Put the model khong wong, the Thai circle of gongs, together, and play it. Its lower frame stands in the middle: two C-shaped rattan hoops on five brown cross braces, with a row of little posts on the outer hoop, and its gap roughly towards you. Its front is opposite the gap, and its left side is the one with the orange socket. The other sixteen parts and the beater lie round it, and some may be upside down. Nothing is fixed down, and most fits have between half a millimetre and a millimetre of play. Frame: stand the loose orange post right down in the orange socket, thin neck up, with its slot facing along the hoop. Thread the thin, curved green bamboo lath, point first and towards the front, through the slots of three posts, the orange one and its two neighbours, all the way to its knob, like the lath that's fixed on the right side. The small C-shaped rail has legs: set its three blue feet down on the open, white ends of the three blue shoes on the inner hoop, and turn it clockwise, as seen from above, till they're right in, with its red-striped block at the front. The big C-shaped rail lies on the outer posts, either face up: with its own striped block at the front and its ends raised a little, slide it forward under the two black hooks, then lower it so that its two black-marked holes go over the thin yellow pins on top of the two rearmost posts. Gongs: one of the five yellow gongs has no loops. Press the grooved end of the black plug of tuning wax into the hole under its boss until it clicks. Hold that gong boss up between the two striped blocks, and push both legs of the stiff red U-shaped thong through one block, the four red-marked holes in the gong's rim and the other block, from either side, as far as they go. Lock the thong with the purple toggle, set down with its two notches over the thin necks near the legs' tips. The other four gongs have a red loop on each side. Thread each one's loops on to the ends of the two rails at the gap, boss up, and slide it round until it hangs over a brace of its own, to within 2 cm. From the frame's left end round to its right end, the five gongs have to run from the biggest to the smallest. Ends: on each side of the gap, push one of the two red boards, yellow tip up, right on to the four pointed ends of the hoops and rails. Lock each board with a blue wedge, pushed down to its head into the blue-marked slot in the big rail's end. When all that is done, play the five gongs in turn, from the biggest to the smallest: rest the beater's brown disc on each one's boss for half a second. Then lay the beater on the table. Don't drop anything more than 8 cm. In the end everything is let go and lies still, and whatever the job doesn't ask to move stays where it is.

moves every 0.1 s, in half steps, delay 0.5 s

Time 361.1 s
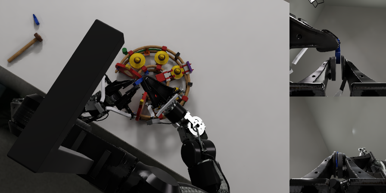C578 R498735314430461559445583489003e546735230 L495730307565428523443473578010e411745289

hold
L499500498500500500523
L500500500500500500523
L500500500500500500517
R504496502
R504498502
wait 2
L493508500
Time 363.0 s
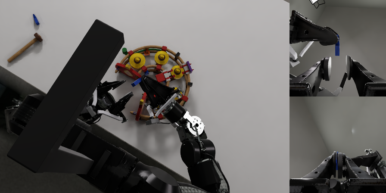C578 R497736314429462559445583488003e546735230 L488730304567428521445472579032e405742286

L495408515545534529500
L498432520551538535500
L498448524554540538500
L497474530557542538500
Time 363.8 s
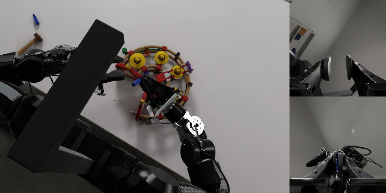C578 R497736314429462559445583488003e546735230 L487695308584460464498430571032e394717312

L505582520534530522500e545470541
L504594514523522519500
L503590510513514511500
L502580503507508508500
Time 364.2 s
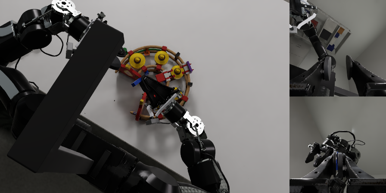C578 R497736314429462559445583488003e546735230 L486701313573503432538415536032e402710324

L500568500501504506500e507500505
L501546497e504492507
L498530501
L500510504
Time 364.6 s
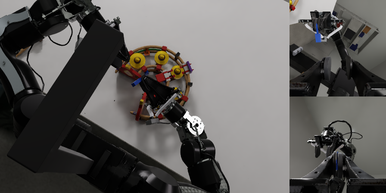C578 R497736314429462559445583488003e546735230 L486718316559525423552416513032e409707330

L499504503
hold
hold
L505504493
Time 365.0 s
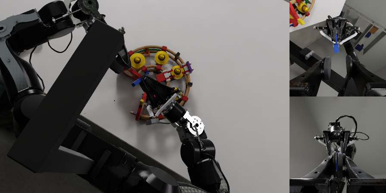C578 R497736314429462559445583488003e546735230 L486729315557527422555417511032e411708331

L507508484
L515512470
L522516459
L523514456
L521512460
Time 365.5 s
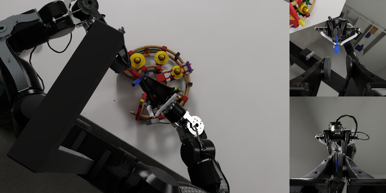C578 R497736314429462559445583488003e546735230 L487729316558527423555417511032e411709331

L514508473
L508504482
L504502491
L501500495
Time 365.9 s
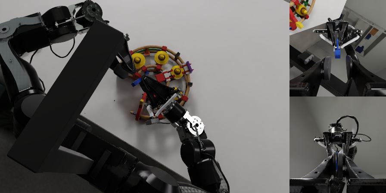C578 R497736314429462559445583488003e546735230 L491732310558528424554417511032e412710331

L500500496498502501468
L499500498498502501468
L499500498498500501483
L500500496500502500488
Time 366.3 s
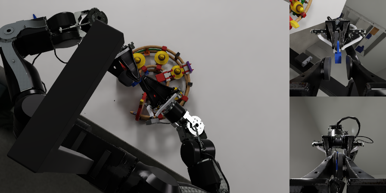C578 R497736314429462559445583488003e546735230 L493733307558527423554417511032e413712331

L499500498500502500488
L499500498500500500488
hold
hold
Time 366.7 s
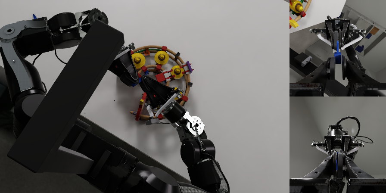C578 R497736314429462559446583488003e546735230 L493733306557527423554417511013e414712331

hold
hold
R502498499500500500524
R500498500500500500524
R500500500500500500516
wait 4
R512508493
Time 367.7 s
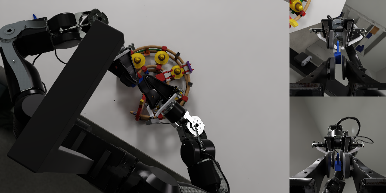C578 R497736314429462559445583488026e546735230 L493733306557527422554417511013e413713331

R521514485
R537524472
R551532461
R558532461482514506500 L499500505497494499490
R559524466470522513500 L499500510494488497490
R561514462459530521500 L493500516484472496490
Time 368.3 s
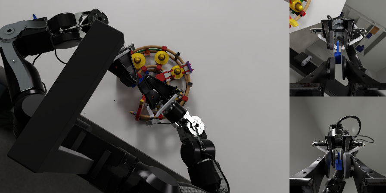C578 R498736313429460558445583489026e546735229 L493733306557527422554417511013e413713331

R566512462452536525500 L487500521475460494490
R566512459449538528500 L478508526465446492490
R564514458448538530500 L477512532460436491490
R562512459448538530500 L472518531457434493490
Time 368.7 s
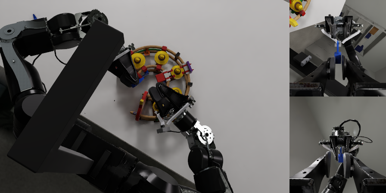C578 R508739308436462566440579487026e548731221 L493733306560525424553417515013e411713329

R562512459448538530500 L470522529455436494490
R562510459449536528500 L471524526454436492490
R562510459449536528500e531414477 L473526525456436491490
R561508462451536527500 L474530522456438491490
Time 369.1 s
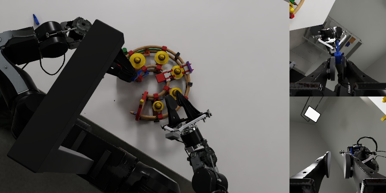C578 R523741302465478591421559484026e551721208 L492732312585503448534420549013e402714322

R560508465451536527500 L476532523455438490490
R563506465451536527500 L478534522455438490490
R565502469452536525500 L481536518453440488490
R568502470454536524500 L482544520454440485490e510568422
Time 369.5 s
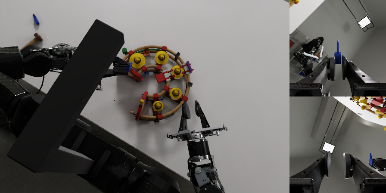C578 R537743296495509600406534493026e555707200 L488734320599485495495438579013e392715312

R571500475456536523500 L483548522457440486490e520578407
R564502479461534520500 L482562520459440485490
R559500486468530516500 L484570516461444485490
R548504491476524514500 L489576513471458489490
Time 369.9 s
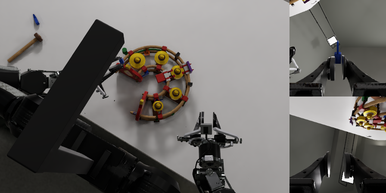C578 R549747288516547587401512511026e560694199 L482740328588484544453465581013e391722302

R539506496481520511500 L494574510479470492490e550552420
R525508499488514507500 L497570506488482495490e546542424
R516508504496508505500 L496568500491486496490
R506506503 L499548498495494499490
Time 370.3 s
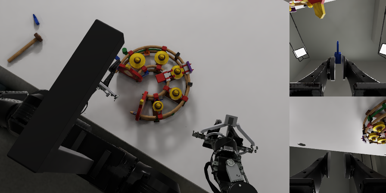C578 R561750281524575562406503533026e561689201 L478751333562493579421490561013e395734288

L501530502
L502510503e517510474
Re496512498 L502502503e514508476
Re496512498
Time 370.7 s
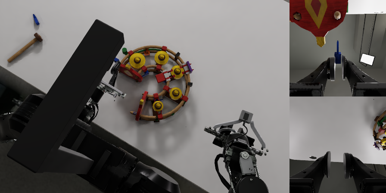C578 R566751280525582552409502542026e562692203 L477765335550499587413499550013e403742276

hold
R498506497
hold
hold
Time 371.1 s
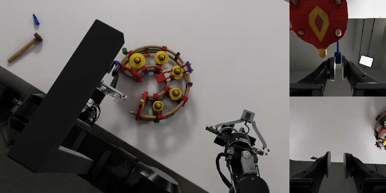C578 R567751281525582552409501542026e562693203 L477768335549500587413499549013e406744273

hold
hold
hold
hold
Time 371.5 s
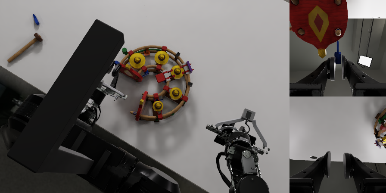C578 R567751281525581552410501543026e562694203 L477768335549500587413500549013e407744272

L498502497
L495506491
L496506493
L498504497e505502485
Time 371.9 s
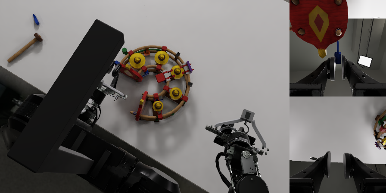C578 R566752281525582552409501543026e562695203 L477768335549500587413500549013e407744271

Le505502488
hold
hold
hold
hold
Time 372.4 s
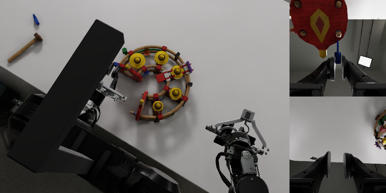C578 R567752281525582552410501543026e562695203 L477769334549500587413500549013e407744270

L499500503
L500500504503498501490
L499502505
L500502504e511504482
L500500504e511504480
L497504502
L501506497
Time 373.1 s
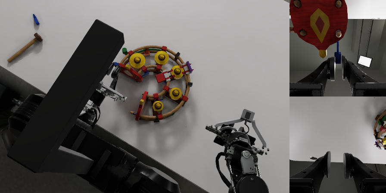C578 R567752281525582552410501543026e562695203 L477770334549501587413499549013e408745269

L507504496
L505504497
L500502500499502498490e508502486
L497500502e506500487
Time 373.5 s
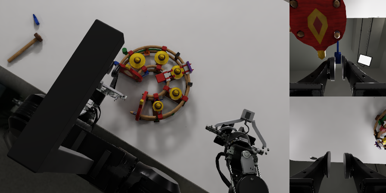C578 R567752281525582552410501543026e562695203 L477770335548499588412499548013e409745267

L491502505
L500504500
L505504497
L503504498
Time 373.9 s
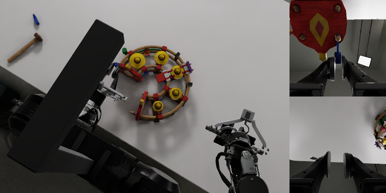C578 R567752281525582552410501543026e562695203 L478771334549499587413499549013e410746266

L499502503
L499502503
L503504501
L503508501e512504493
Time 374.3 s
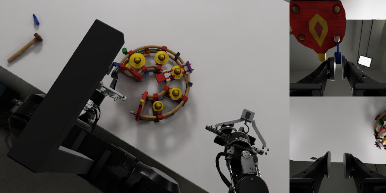C578 R567752281525582552410501543026e562695203 L477772335549500587413499549013e410746265

L501512502e514506492
L501516502
L501520502
L500520500
